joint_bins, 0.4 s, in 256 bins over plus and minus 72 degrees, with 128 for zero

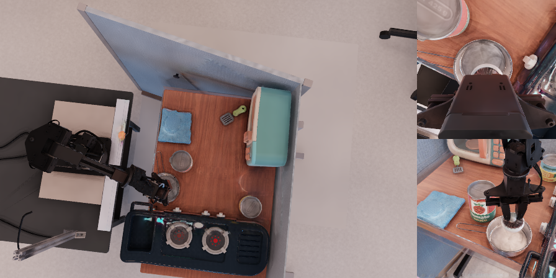R joints -19 -2 35 0 53 -50, 239 -86 94, 5 -1 -100, 48 -88 4, 12. Camera 371 -47 1155, -1 12 -99, 99 10 0

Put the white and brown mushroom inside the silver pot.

129 138 133 126 112 131 0
